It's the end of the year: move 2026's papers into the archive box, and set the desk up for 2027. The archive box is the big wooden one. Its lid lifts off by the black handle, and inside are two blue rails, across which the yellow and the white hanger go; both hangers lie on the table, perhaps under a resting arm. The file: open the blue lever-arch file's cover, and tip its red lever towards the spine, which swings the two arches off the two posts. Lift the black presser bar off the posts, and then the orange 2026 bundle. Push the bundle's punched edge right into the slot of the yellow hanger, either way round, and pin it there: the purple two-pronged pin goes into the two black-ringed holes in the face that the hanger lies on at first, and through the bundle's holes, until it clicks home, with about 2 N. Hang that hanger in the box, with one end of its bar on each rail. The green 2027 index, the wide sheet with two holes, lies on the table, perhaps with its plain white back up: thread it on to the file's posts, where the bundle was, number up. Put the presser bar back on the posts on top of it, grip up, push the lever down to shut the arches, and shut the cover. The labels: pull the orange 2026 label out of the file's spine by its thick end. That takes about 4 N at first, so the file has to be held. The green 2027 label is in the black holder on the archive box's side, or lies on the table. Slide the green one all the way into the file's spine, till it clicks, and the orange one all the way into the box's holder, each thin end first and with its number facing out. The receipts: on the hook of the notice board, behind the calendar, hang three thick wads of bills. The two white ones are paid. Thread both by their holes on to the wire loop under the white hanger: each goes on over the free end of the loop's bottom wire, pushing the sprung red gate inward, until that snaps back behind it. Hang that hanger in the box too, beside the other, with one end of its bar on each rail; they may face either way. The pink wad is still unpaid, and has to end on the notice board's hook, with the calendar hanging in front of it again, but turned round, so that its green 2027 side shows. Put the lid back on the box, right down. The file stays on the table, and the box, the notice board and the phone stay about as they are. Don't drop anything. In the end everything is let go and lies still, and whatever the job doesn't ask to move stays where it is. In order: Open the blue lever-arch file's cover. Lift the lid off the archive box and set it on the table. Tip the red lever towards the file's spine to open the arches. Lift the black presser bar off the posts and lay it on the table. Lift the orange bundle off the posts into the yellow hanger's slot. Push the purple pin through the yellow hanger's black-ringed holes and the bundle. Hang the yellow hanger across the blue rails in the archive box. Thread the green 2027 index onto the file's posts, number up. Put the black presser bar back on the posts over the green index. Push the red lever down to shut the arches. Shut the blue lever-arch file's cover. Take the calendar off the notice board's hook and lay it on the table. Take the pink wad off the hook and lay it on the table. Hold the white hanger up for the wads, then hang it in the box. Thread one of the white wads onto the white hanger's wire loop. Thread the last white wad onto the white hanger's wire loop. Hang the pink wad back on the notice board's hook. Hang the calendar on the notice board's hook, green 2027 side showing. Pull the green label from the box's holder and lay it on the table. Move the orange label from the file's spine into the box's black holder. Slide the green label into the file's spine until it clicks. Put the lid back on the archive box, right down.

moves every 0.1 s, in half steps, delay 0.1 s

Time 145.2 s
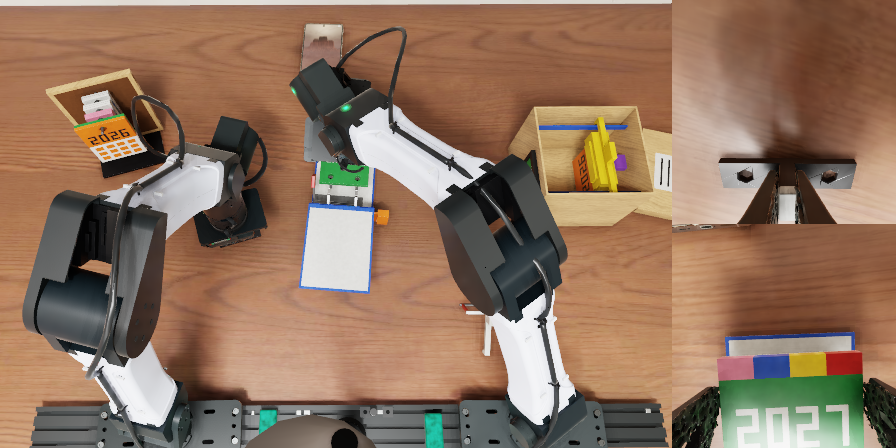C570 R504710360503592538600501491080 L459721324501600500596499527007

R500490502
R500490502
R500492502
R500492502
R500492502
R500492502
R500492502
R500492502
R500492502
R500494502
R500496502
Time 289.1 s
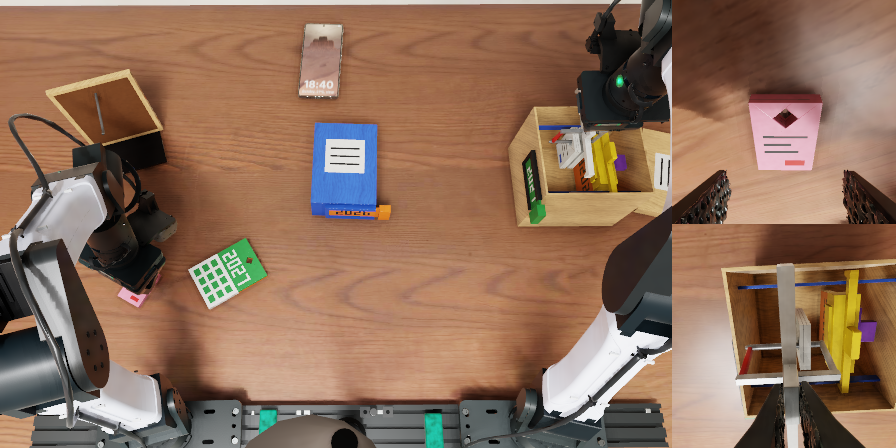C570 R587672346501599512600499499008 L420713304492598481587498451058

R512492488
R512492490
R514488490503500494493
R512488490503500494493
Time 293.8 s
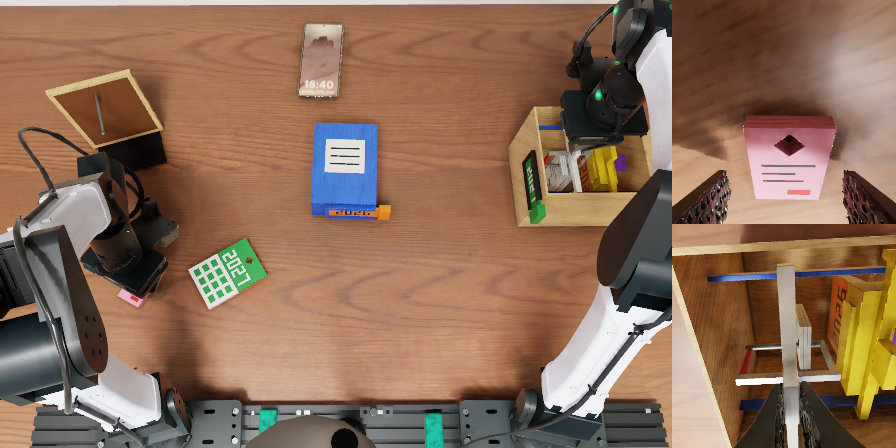C570 R587687345500600498600500499008 L419719304492598482588499452058

R498516488 L499510496
R500510490 L499508496
R499508494 L499508496
R500506498504498499493 L499510494
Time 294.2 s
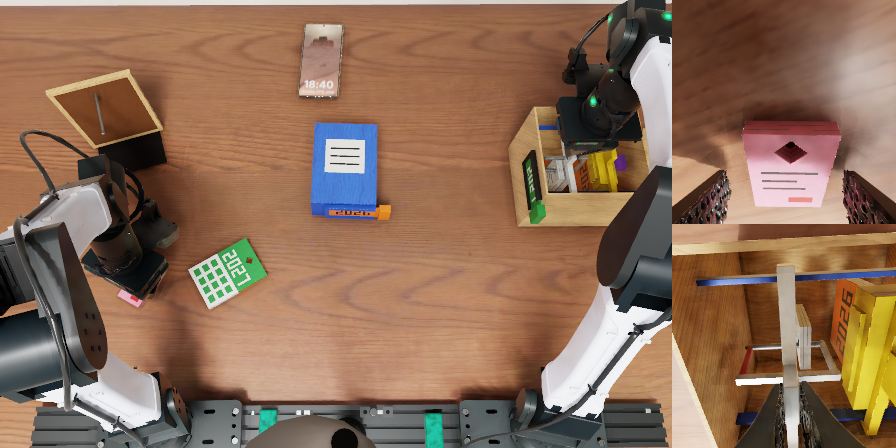C570 R587690345500600497600500499008 L419720304492598482588499452058

R500508500 L499510494
R501504496 L501508494
R499502492 L501506496
R499502492 L500504498
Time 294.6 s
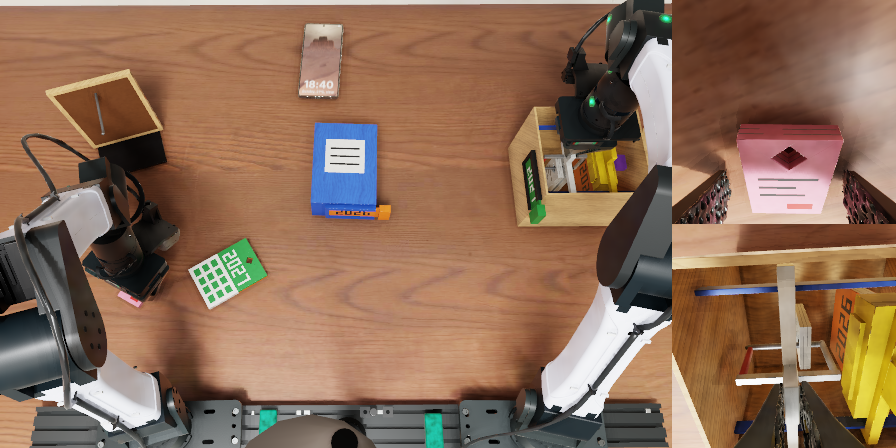C570 R587691346501600499600499499008 L419721303492598482588498452058

R499502492
R499502492
R499502492
R499502492
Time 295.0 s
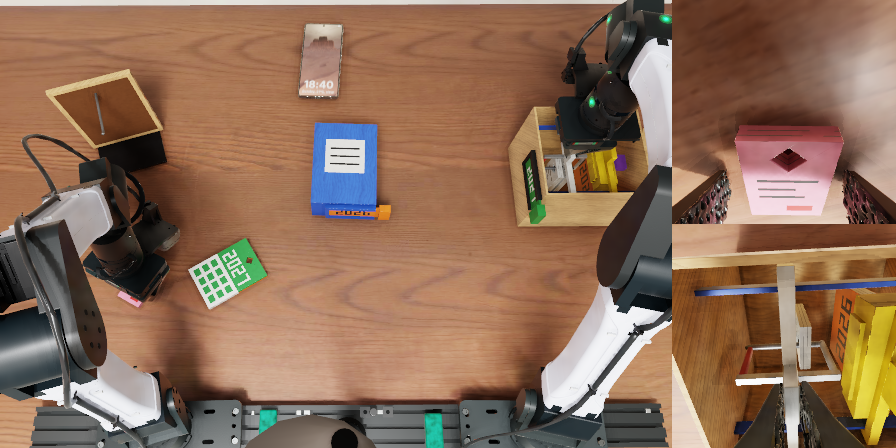C570 R587691346501600499600499499008 L419721303492598482588498452058

R499500492
R499500492
R499500494
R501500496
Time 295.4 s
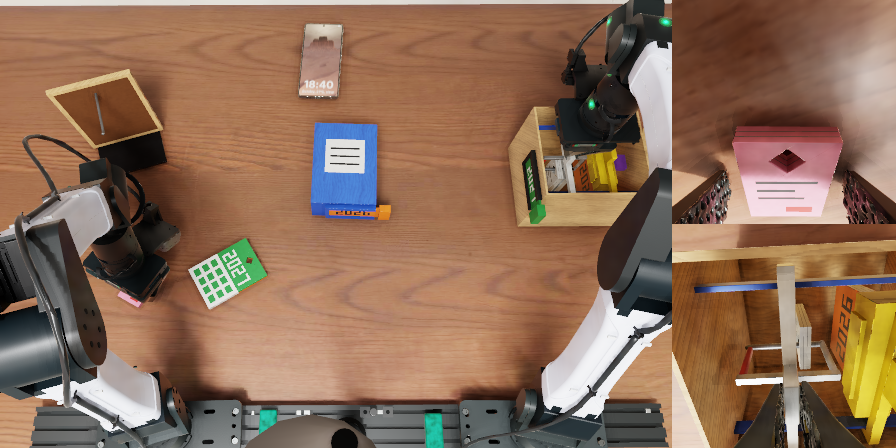C570 R587691345501600500600499499008 L419722303492598481587498451058

hold
hold
R500500498500500500518 L500500500500500502460
R500500498500500500518 L500500500500500502460
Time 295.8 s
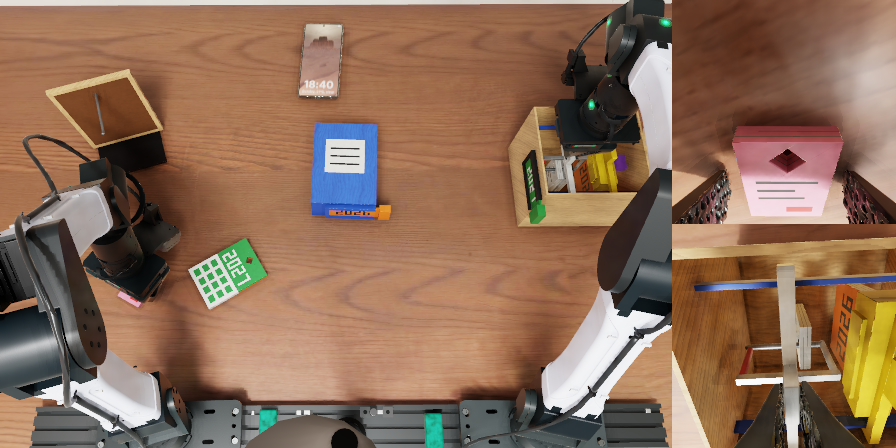C570 R587691345501600500600499500009 L419722303492598481587498451048

R500498500500500500514 L500500500500500502462
R501494504 L502500500500500500462
R501494506 L502500500500500500462
R501494506
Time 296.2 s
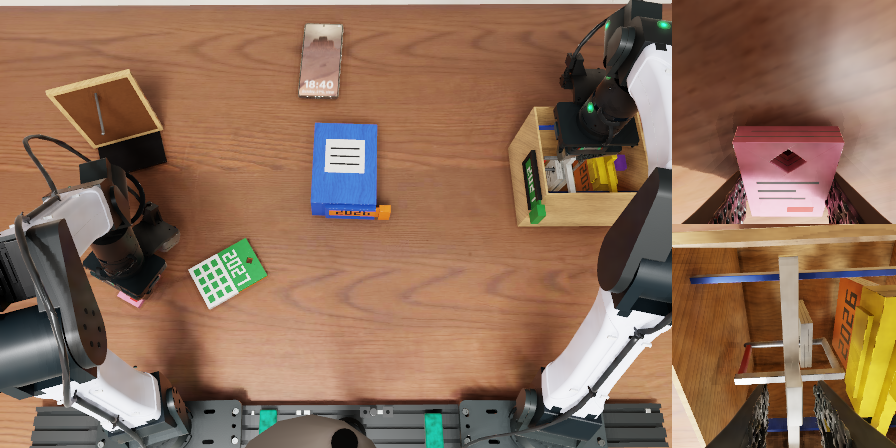C570 R587692344501600498600499500025 L419722303491598481587498451039

R501494504
R501494506
R501494504
R501494504
R501494504
R501494504
R501494504
R502496502
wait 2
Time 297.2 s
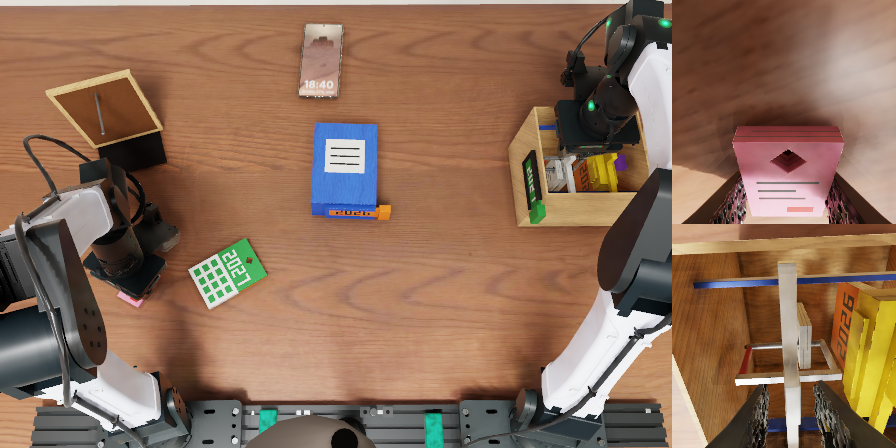C570 R587691345501600499600499500025 L419722303491598481587498451039

hold
R501478504502500498500 L496478513506500501490
R502456511504500499500 L493458529510500504490
R504450511507502497500 L493430529512500504490
R507460507 L492404533515500505490
R504480499 L491420533515500505490
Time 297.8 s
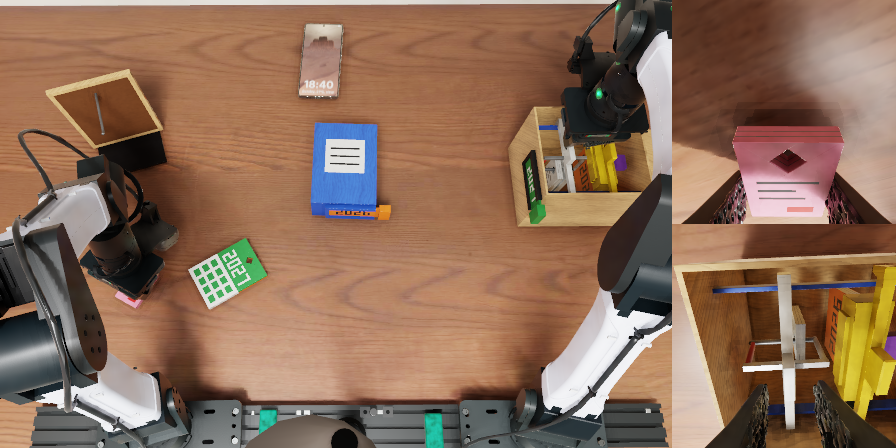C570 R587685346501600502600499500025 L419717302492597479587497451039

R505468495498502500500 L498452538529492499490
R504454488496502501500 L509478534538482492490
R505466497 L510476536544480489490
R506492501 L511474532545478485490
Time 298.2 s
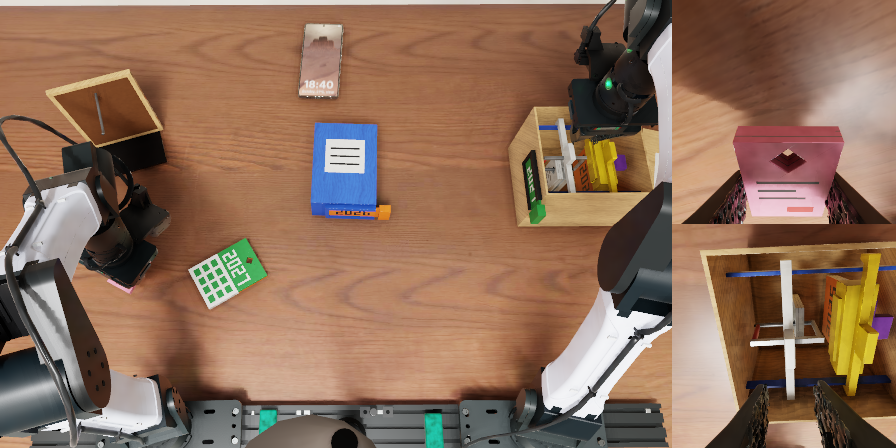C570 R587677345501600501600499500025 L419711307491599492589505454039

R504510499 L508470538547478485490
R504510499 L508470538547480485490
R505512497 L508468538547480485490
R506510499 L508468538545480485490
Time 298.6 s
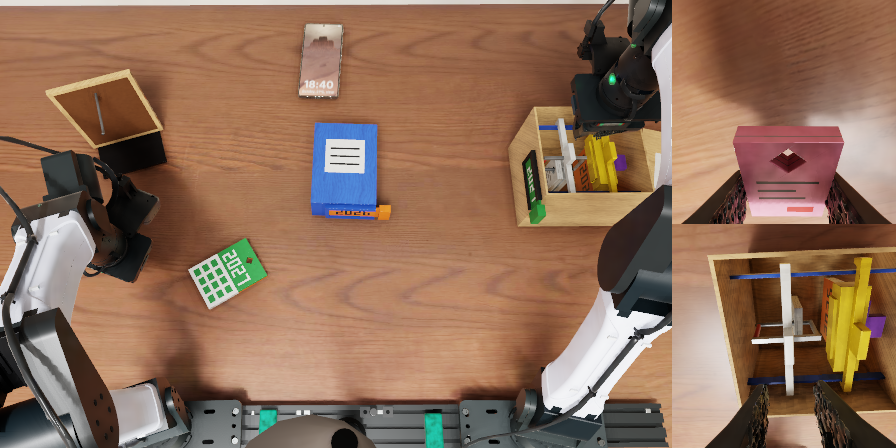C570 R587676345501600502600499500025 L419708313493598516593512465039

R504512499 L510468536545482485490
R502510500 L508468536545482485490
R502510500 L509468534545482483490
R502510500 L506468536545482483490
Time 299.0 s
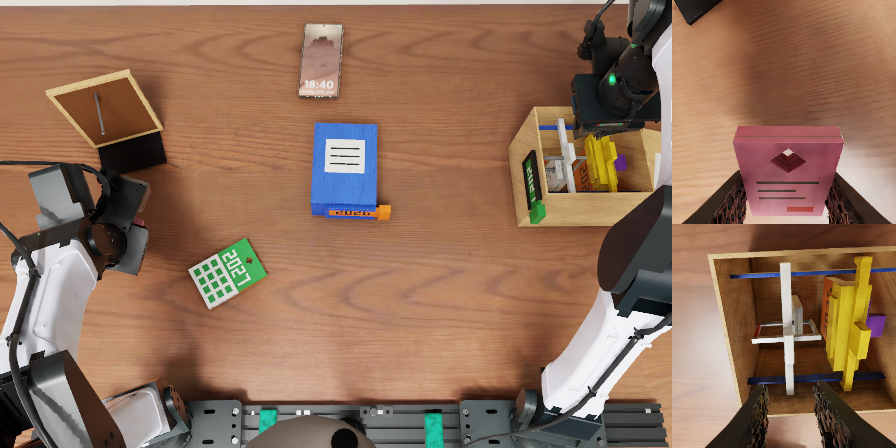C570 R587676345501600502600499500025 L419704320494592539596516477039

R502510500 L509468534545482483490
R502506498 L511468534545484485490
L515468533543486485490
L519468534543488483490
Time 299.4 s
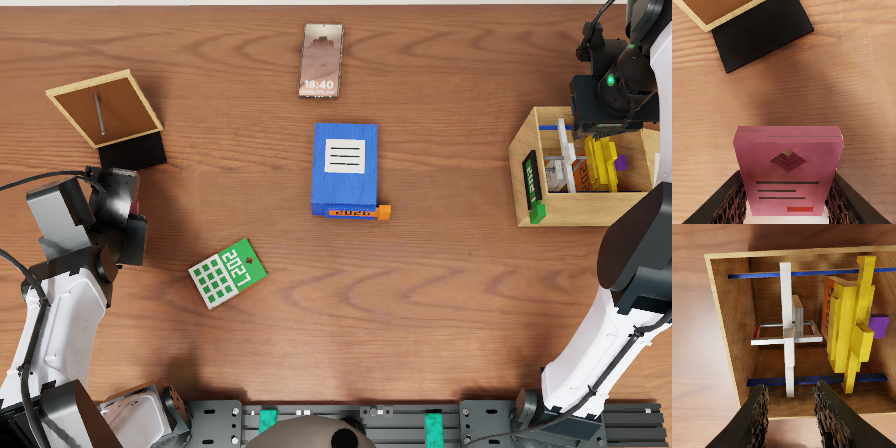C570 R587677345501600501600499500025 L418700326492579561598517490039

L513474533541484484490
L505482529537482486490
L505482529537482486490
L503482529536480488490
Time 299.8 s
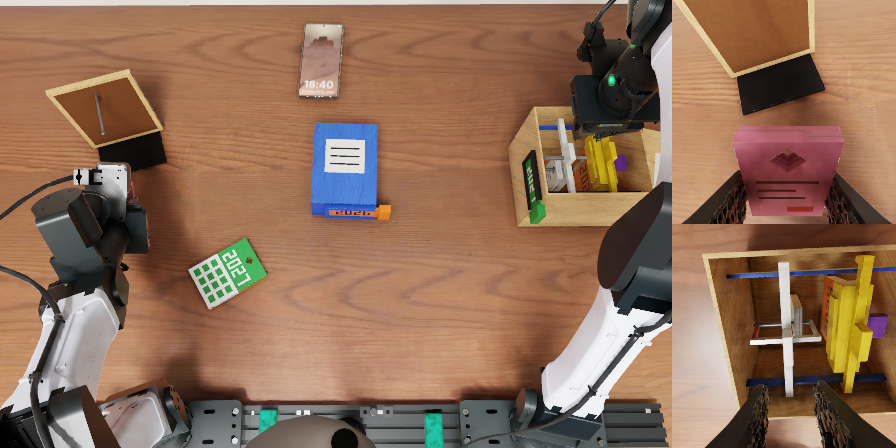C570 R587677345501600501600499500025 L418696333489561578599515502039

L504486527537480486490
L502486527537480486490
L498488524535480485490
L498490524535480487490
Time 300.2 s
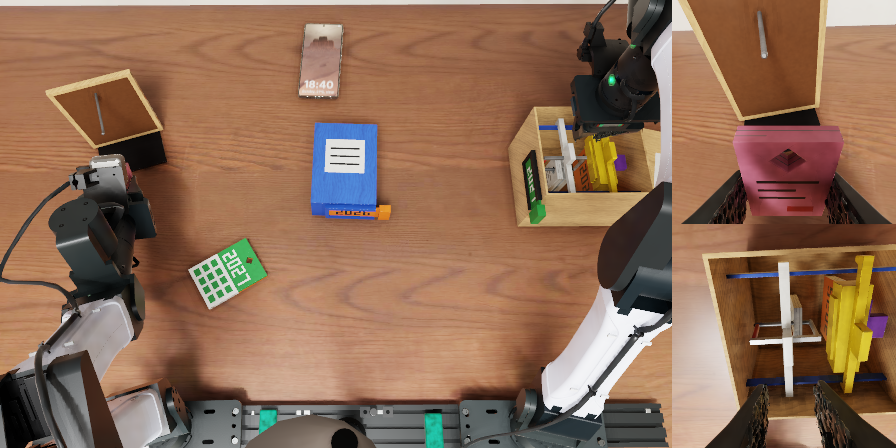C570 R587677345501600501600499500025 L419691339484540590599509513039

L496490526532480489490
L496492526530482493490
L495492519519486495490
L494494513509490495490
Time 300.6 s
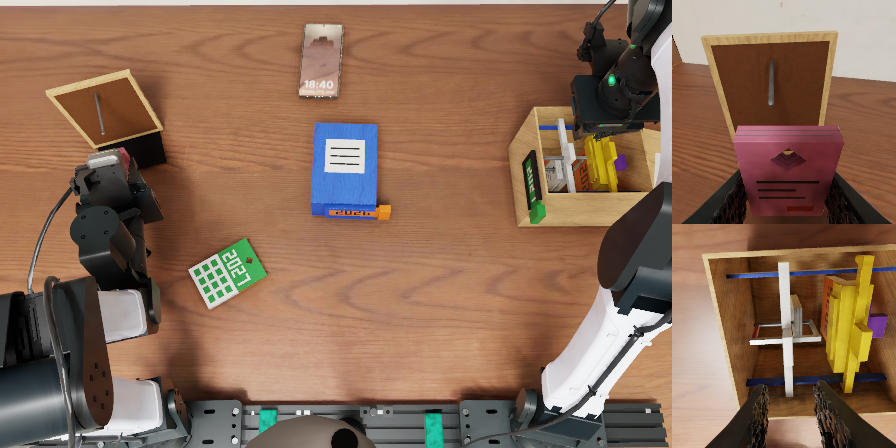C570 R587677345501600501600499500025 L419688344478521595597502522039

L487482516509494497490
L484470524512496500490
L486470524510498500490
L487474530508500501490
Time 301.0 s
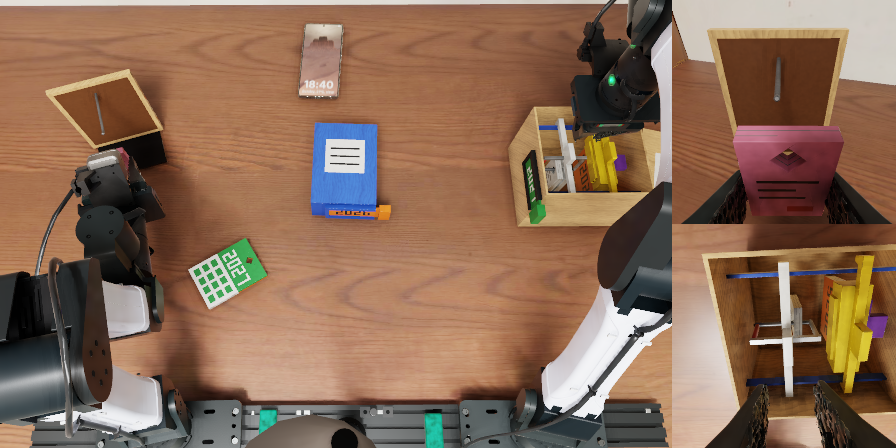C570 R587677345501600501600499500025 L418689345475521595597500525039

L487480532506500501490
L487486530
L486490524502498500490
L487494518
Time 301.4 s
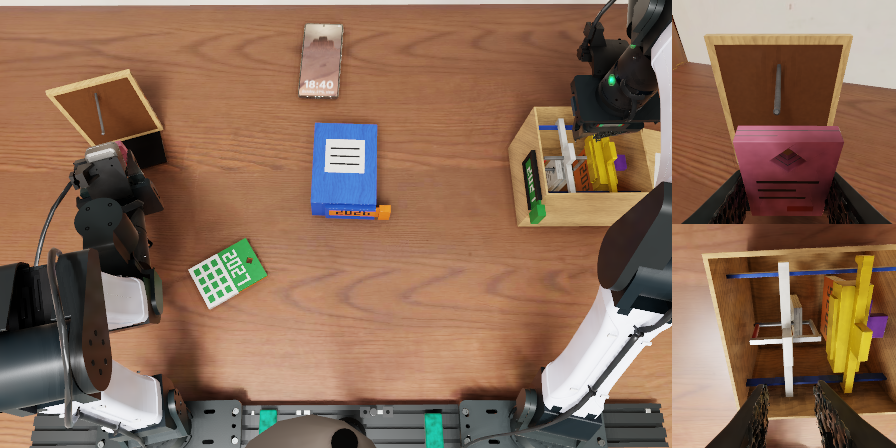C570 R587677345501600501600499500025 L417689347475520595597500525039

L485494518502498500490
L485496516502498500490
L487486518
L489484516
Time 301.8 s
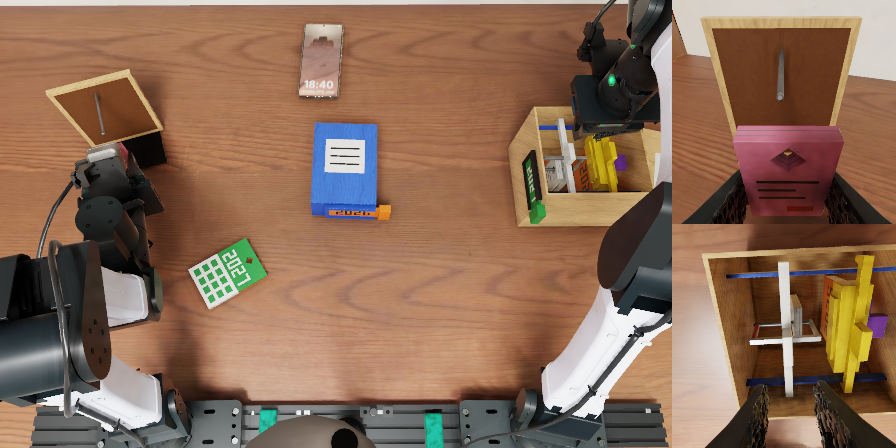C570 R587677345501600501600499500025 L416692347475523594597500526039

L491478517506500501490
L491478517506500501490
L491478517506500501490
L489474516508500501490
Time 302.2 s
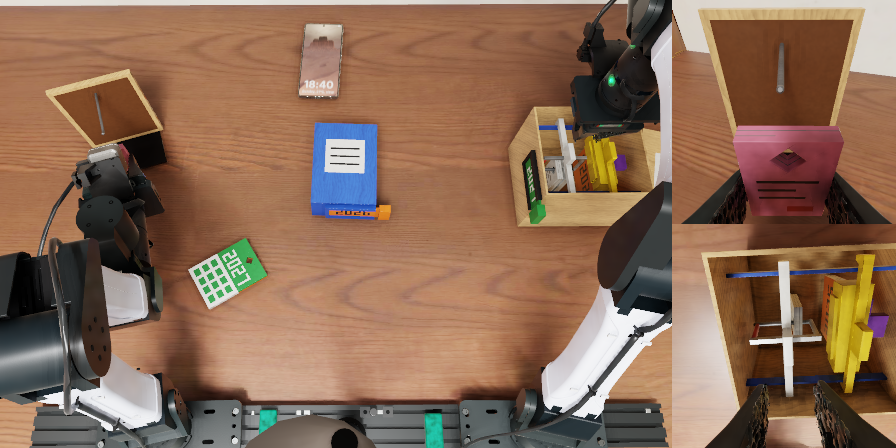C570 R587677345501600501600499500025 L416692348475524594597500526039

L492480513506500501490
L497488508
L501492504
L502494502
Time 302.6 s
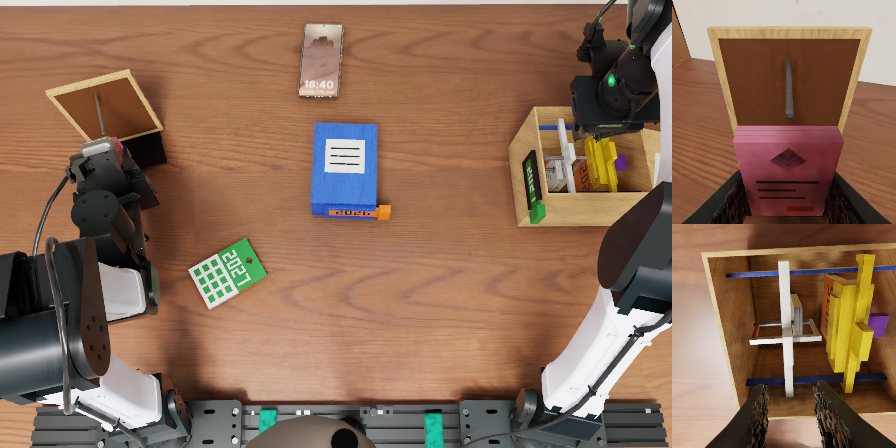C570 R587677345501600501600499500025 L415690349473522594596500527039

L502494500
L502494500
L502494502
L500496500
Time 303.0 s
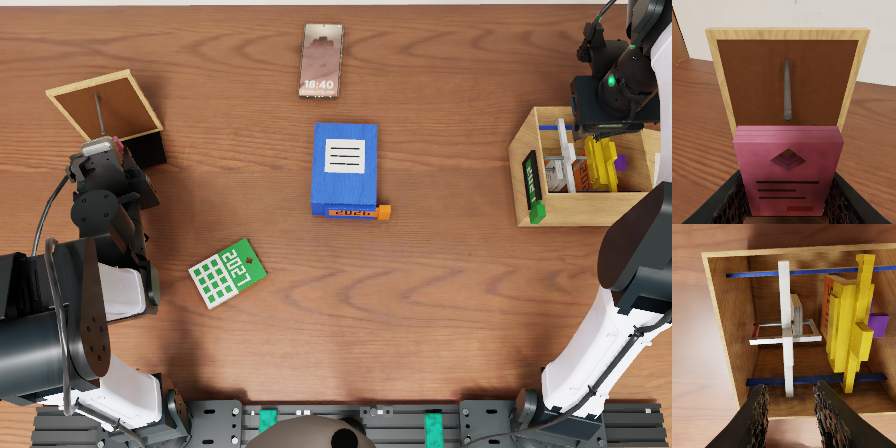C570 R587677345501600501600499500025 L415690349474522594596500527039

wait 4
L497498506
L496494510
L496494513502500502490
L498496510
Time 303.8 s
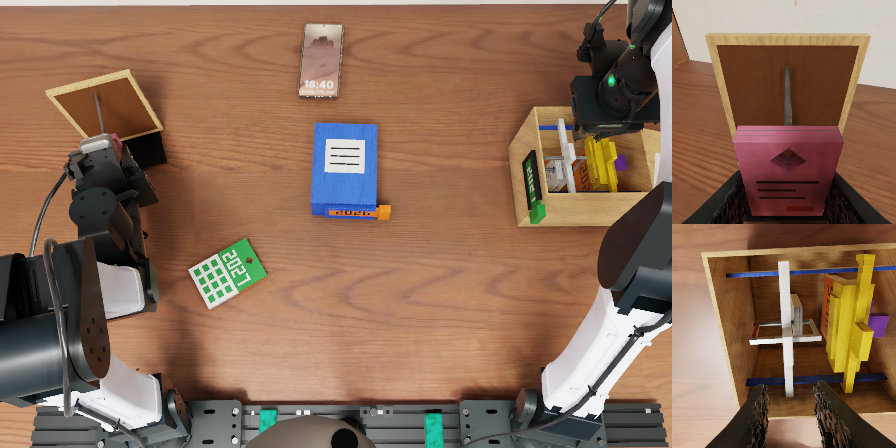C570 R587677345501600501600499500025 L415689350474521594596500527039

L499500504
L500504502
L500506502
L500506502
L500506502
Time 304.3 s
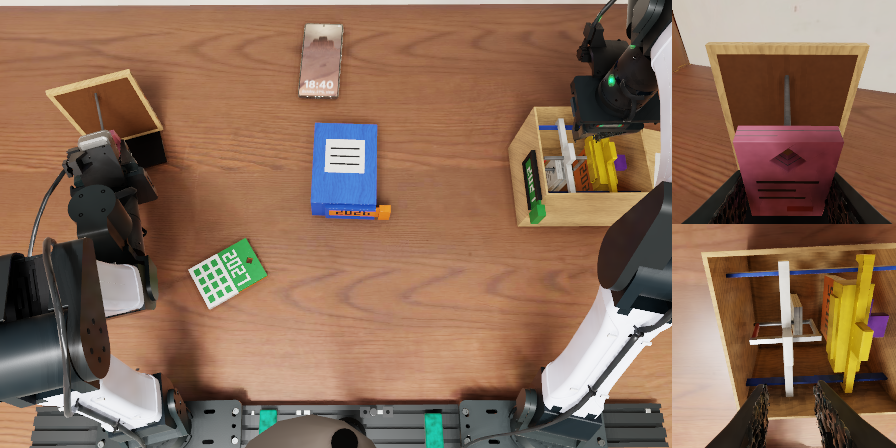C570 R587677345501600501600499500025 L414688351474520594596500527039

L500508500
L500508500
L500506500
L500504500
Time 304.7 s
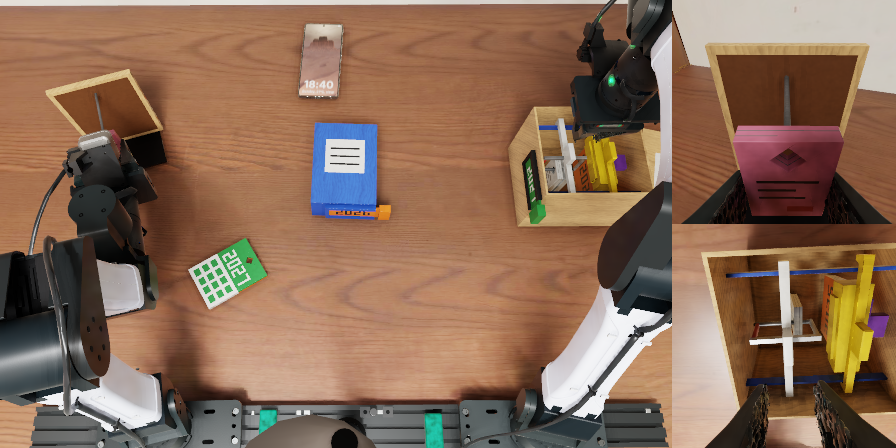C570 R587677345501600501600499500025 L414688351474520594596500527039

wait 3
L500504500
L500506500498500500490
L500504500
hold
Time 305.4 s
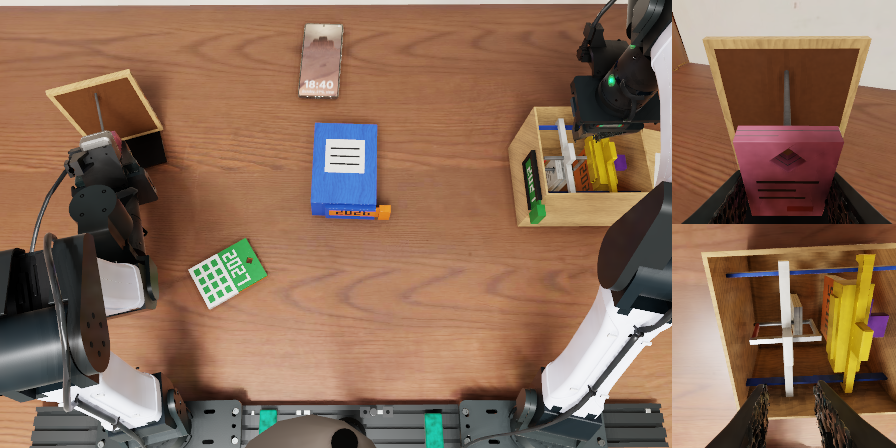C570 R587677345501600501600499500025 L414689351474521594596500527039

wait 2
L500502502
L499500504
L497500506
L497502508
L499504508
